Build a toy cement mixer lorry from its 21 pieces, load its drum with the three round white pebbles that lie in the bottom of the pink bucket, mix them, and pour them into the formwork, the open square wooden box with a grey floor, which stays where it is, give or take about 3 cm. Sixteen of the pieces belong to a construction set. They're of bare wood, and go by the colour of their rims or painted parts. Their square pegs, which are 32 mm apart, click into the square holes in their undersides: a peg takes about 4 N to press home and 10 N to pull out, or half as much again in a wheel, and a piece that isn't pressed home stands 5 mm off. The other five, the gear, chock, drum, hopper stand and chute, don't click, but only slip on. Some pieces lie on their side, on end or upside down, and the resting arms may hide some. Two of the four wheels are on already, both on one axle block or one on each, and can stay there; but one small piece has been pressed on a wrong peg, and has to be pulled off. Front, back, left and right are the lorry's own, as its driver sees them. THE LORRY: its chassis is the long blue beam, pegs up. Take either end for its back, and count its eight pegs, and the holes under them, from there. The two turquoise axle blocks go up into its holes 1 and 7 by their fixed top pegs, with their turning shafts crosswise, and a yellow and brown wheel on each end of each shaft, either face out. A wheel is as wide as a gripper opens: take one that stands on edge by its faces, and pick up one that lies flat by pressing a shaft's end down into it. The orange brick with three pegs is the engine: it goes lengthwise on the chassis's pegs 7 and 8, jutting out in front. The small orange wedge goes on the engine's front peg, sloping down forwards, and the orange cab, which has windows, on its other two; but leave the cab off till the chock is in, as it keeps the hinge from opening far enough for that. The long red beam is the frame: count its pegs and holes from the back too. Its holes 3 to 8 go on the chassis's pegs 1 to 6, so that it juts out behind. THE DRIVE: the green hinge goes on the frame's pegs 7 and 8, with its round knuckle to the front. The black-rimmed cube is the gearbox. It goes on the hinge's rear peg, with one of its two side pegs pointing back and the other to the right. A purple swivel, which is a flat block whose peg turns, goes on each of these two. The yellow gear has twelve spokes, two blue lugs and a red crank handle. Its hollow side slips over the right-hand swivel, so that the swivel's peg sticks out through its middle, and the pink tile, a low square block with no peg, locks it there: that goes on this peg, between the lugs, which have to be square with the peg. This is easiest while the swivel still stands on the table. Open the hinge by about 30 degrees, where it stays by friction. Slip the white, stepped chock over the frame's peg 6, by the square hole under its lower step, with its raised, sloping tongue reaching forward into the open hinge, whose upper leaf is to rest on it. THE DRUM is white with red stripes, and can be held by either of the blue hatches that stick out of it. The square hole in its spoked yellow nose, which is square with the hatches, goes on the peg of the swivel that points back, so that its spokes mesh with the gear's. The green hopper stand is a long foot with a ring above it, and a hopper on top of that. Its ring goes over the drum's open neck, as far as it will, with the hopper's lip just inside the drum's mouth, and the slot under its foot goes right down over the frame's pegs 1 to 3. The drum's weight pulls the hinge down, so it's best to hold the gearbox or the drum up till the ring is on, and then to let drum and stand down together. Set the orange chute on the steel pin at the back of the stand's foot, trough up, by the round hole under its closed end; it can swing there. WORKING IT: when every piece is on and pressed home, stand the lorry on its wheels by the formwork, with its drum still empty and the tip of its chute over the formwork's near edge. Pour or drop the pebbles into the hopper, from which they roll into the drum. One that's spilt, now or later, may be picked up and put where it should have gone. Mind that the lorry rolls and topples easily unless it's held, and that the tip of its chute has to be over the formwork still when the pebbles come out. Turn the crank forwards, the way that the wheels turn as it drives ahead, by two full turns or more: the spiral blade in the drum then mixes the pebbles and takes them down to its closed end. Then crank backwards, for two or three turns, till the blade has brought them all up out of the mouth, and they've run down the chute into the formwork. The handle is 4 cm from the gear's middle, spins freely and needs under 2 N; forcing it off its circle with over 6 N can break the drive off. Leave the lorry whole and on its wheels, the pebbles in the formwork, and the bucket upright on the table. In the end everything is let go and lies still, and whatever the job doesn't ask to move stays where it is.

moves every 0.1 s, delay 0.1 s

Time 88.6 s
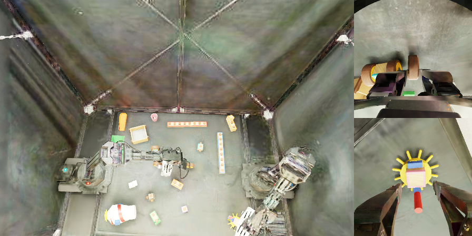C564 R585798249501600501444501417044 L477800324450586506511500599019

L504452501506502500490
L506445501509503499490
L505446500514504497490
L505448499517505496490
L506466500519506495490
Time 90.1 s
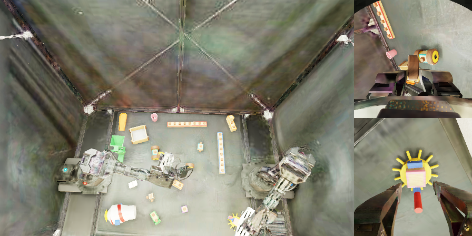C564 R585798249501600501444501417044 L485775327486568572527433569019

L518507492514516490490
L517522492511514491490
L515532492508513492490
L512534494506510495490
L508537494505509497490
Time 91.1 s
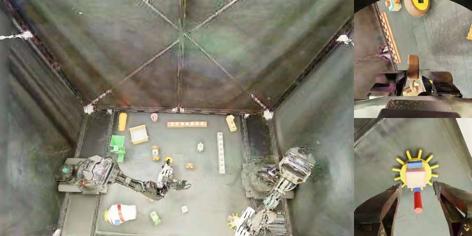C564 R585798249501600501444501417044 L493793324517555582528418550019

L500518496
L500518497
L499517497501502502490
L499517497501502502490
L499517497
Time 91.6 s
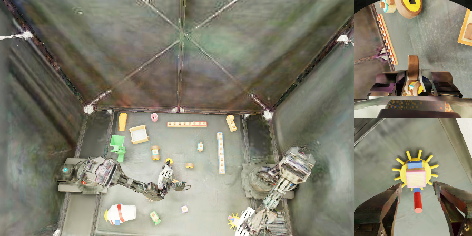C564 R585798249501600501444501417044 L493797324518555581528418550019

L499516497
L499513497
L499511497
L499509497
L499508497
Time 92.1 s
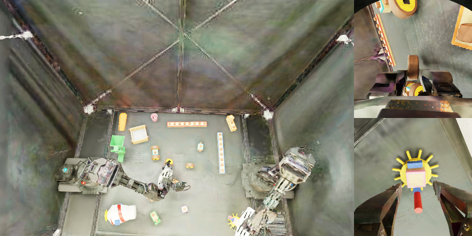C564 R585798249501600501444501417044 L493799324518555581529418550019

L499508497
L500508497
L499506497
L499503499
hold
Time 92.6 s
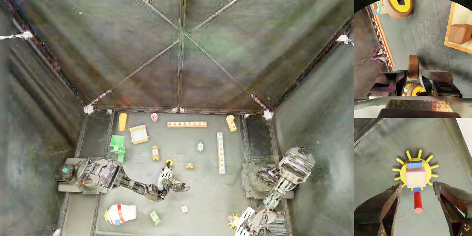C564 R585798249501600501444501417044 L493801323518555582530418548019

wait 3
L501501500
L500504500
L500505500
L500505500
L500506500
L500505500500501499490
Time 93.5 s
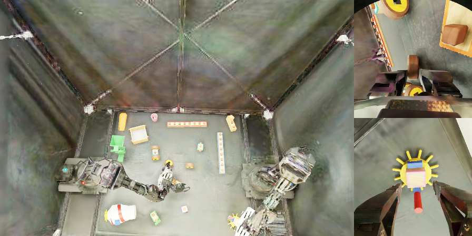C564 R585798249501600501444501417044 L493803323518554582530418548019

L500505501
L500506499
L500504500
L500500500
L500500500
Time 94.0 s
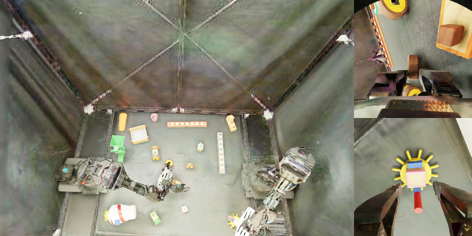C564 R585798249501600501444501417044 L493804323519553582529417547019

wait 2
R495485502500505501500 L500501500500500500527
R491472505500509501500 L500501500500500500527
R489470503499509501500 L500501500500500500521
R483478504498513501500 L499504499499499500506
R479485505498518501500 L498504498
R475491506497522501500 L497500492
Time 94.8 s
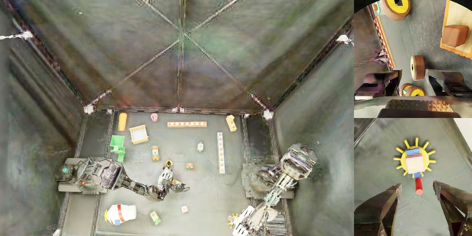C564 R580790251501600501432501427044 L493803324520552583529416545042

R474494506497523502500 L496495486
R474495507497523502500 L495491480
R474497508498523501500 L496488477
R473497510498523501500 L498485477
R474498511498523501500 L500482479
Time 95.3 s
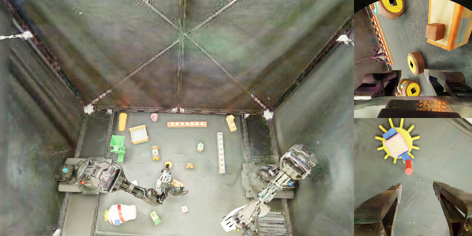C564 R570788256499600499411498455044 L490802317518553583531417546044

R474498512498523501500 L501484487
R475498513498523501500 L503487493
R475497514498523501500 L504490497
R475497515498523501500 L504490498
R475498516497523501500 L504491498
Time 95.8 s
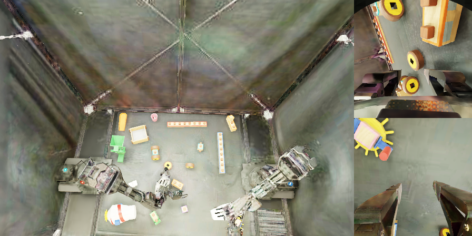C564 R560788262497600498401497489044 L490800315518553583531417546044

R475498516497523501500 L504491498
R475497517497524502500 L504493498
R476497518498524502500 L502496499
R476496520498523502500 L501498499
R476497521498522502500
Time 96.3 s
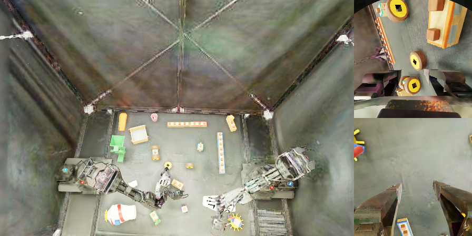C564 R551787270494600497403495525044 L491798314519553583529417547044

R477497522498523502500
R477497523498523502500
R477496524497523502500
R478496525497523503500
R480496526497523503500
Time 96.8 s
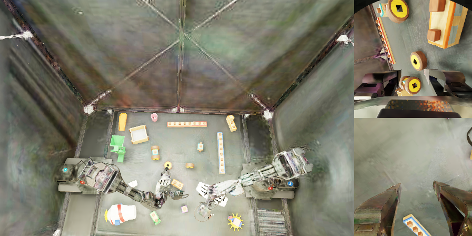C564 R544787280492600497416495554044 L491798314519553583529417547044

R480497526498523502500
R480496527498523502500
R481496528498523502500
R483496530498523503500
R483496530498523503500
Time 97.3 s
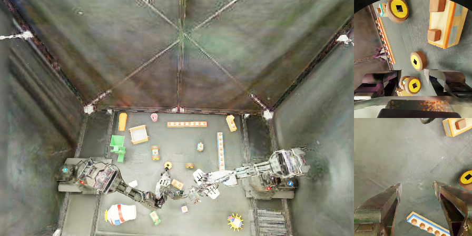C564 R537786293489599498443495582044 L491798314519553583529417547044

R484496531498523503500
R485495532498523503500
R486495533497523503500
R486496534497523504500
R487496535498523504500
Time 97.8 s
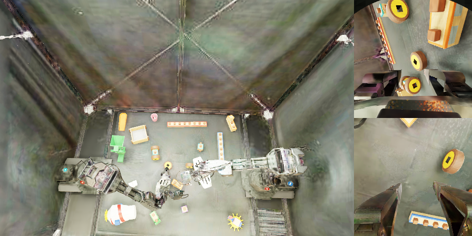C564 R533785306486599499474497597044 L491798314519553583529417547044

R488495535498523504500
R490501532498521503500
R491505527499518503500
R492506521499514503500
R492507514500508502500
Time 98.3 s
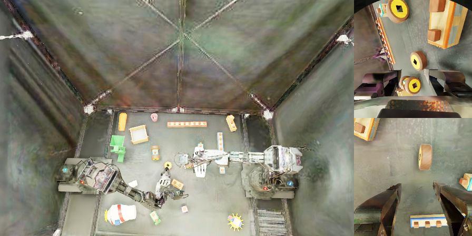C564 R531787318484599501502499600044 L491798314519553583529417547044

R493508509500505502500
R494509506500503501500
R495508504
R497508505500503501500
R497508505500503501500
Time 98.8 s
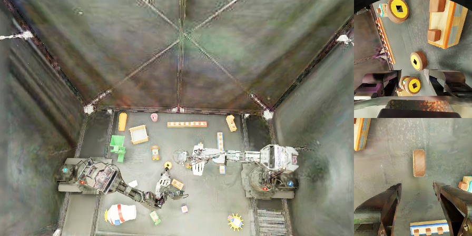C564 R528791320483598502508499600044 L491798314519553583529417547044

R498509504
R500508504
R500505503
R500503503
R501502502
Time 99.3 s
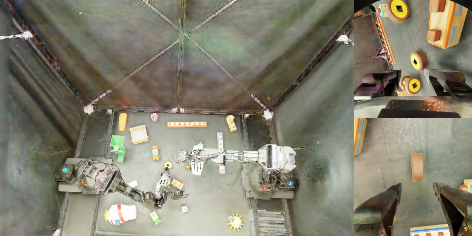C564 R528793321482598502509499600044 L491798314519553583529417547044

R501502502
R501502502
R501501502
R500500501
hold
hold
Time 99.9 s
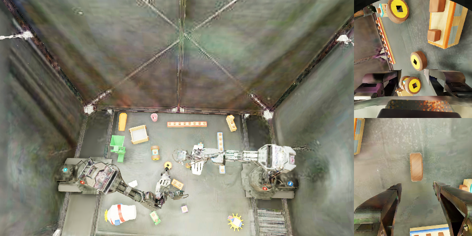C564 R528793322482598502510499600044 L491798314519553583529417547044

hold
R500503500500500505500
R500505501501499510500
R500506502501499511500
R498504503502499510500
R496504501501499507500
R496504500501499504500
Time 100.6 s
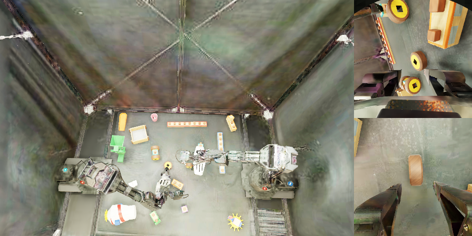C564 R528798322472596503510500599044 L491798314519553583529417547044

R496504499
R498504499
R498506499
R498507499
R498508498
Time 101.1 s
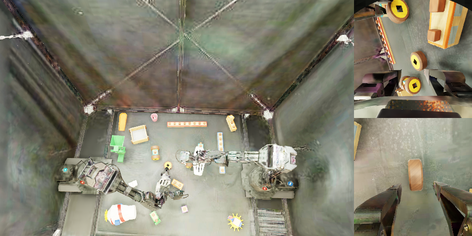C564 R527800322470595504510500599044 L491798314519553583529417547044

R498507498
R499505499
R499502499
R500501498
R500500498
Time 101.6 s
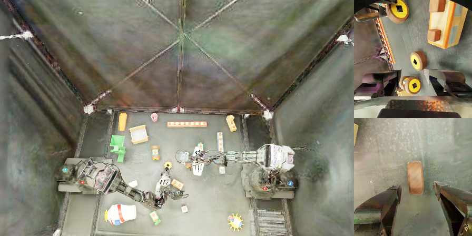C564 R527802323470595504510499599044 L491798314519553583529417547044

R500500498
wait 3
R499500499500499500460
R499500499500499500460
R500500499500499500470
R500500499500500500482
R499500499500500500482
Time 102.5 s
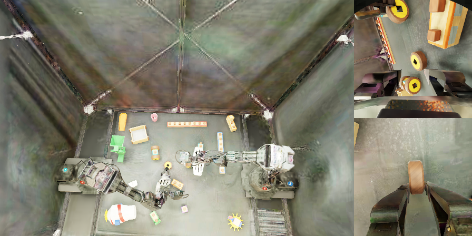C564 R526802322470595503509499600019 L491798314519553583529417547044

R500500500500500500482
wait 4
R499486502
R499473503499502500490
R496471506496505499490
R490473510493509500490
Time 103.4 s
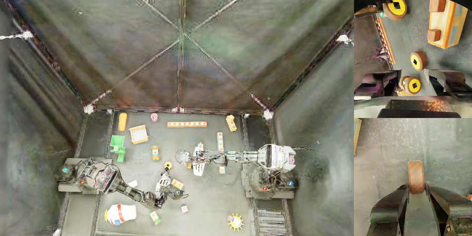C564 R527798322473596501510501599019 L491798314519553583529417547044

R488482514488513499490
R486489515485515498490
R485494515484515497490
R485495515483514498490
R483492515482513499490
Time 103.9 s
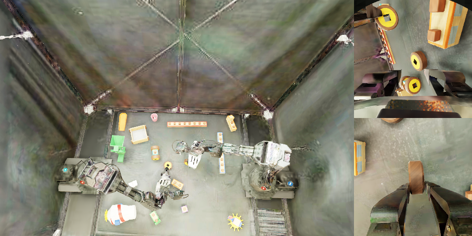C564 R523794326477596486531521593019 L491798314519553583529417547044

R482490516482513500490
R481490516482512501490
R481490516481511502490
R480493516481511503490
R480495517481511505490
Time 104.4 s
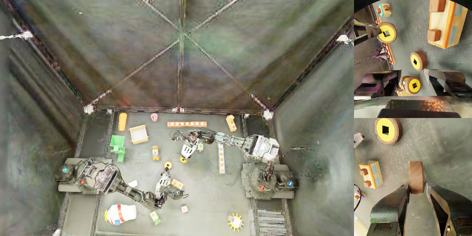C564 R517793331474590466546542578019 L491798314519553583529417547044

R480497517481510506490
R480498519481510507490
R480497521481510508490
R480496523481511509490
R481494527482511510490
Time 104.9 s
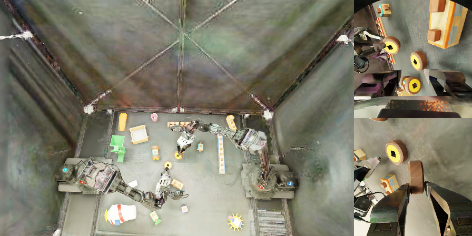C564 R509795337462575446554565553019 L491798314519553583529417547044

R482493528484510511490
R487492521490507509490
R490494518492506508490
R490496516493505508490
R492497515494504507490
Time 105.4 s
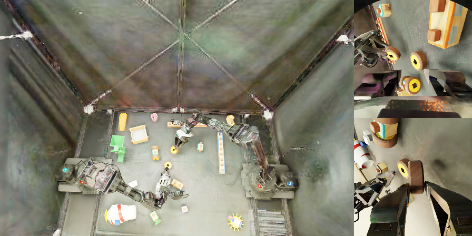C564 R504797346448558438552580530019 L491798314519553583529417547044

R495498512497503505490
R497498509500501504490
R497499507501500504490
R496499507501501504490
R496498507501501504490
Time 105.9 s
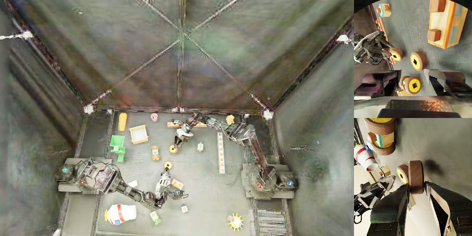C564 R503801348445555437552582526019 L491798314519553583529417547044

R497499506501501503490
R498498507501501503490
R498495506501500503490
R498493505501500503490
R498493505
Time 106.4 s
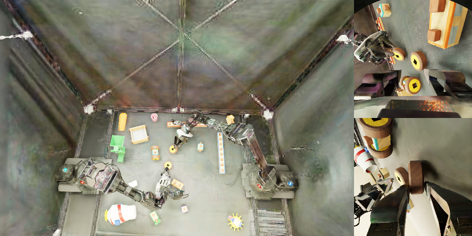C564 R503803348444555437551582526019 L491798314519553583529417547044

R498493506501500503490
R499494505
R499494505
R499494504
R499495501
R499497500
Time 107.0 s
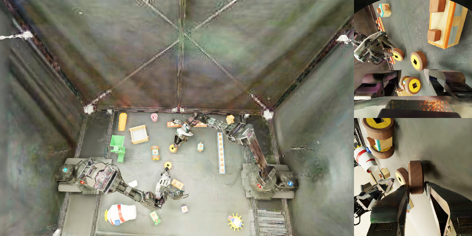C564 R502802349443554438550583526019 L491798314519553583529417547044

R499497501
R499497501
R499498500
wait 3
R500500500
R501503499499499500490
R501504499498498500490
R501506500498498500490
R501508499
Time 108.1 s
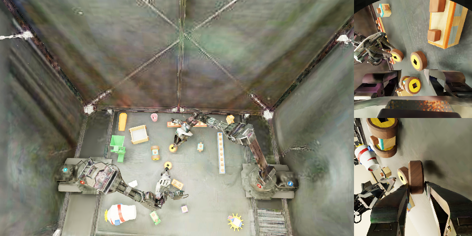C564 R502801349444553436548583526019 L491798314519553583529417547044

R501507500
R501506500
R501506500
R501506500
R501506500
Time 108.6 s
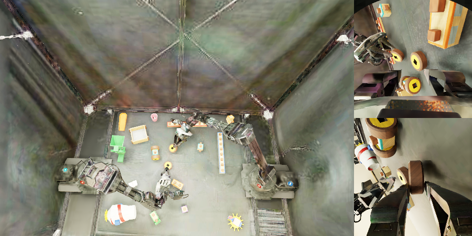C564 R502802349444552436548584526019 L491798314519553583529417547044

R501504500
R501503499
hold
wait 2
R500499500500500499527
R500498500500500499527
